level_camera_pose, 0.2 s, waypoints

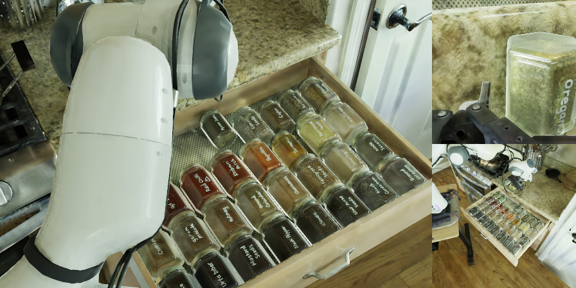R -144 813 925, -44 88 -16, -76 -46 -45, 78. Camera 852, 0 74 67, 100 0 0
R464703481456588484424454455078

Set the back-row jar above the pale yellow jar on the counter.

R469693481455588484424453455078
